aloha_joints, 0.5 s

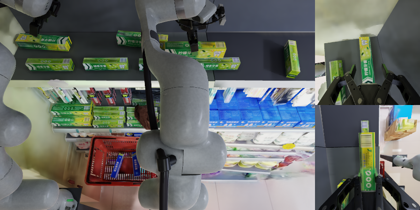R joints -3 -4 1 -77 -15 74 85, 493 -366 605, 0 -26 -97, -100 -1 0, 41. L joints 1 14 -17 -64 35 82 -91, 634 286 583, 18 48 -86, 98 -16 12, 87. Camera -105 -222 1175, 51 0 -86, 0 -100 0
[0.021, 0.244, -0.303, -1.109, 0.607, 1.433, -1.588, 1.00, -0.050, -0.066, 0.022, -1.345, -0.260, 1.295, 1.482, 0.46]

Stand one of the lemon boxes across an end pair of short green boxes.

[0.021, 0.245, -0.303, -1.109, 0.607, 1.433, -1.588, 1.00, -0.051, -0.056, 0.021, -1.340, -0.258, 1.297, 1.478, 0.02]
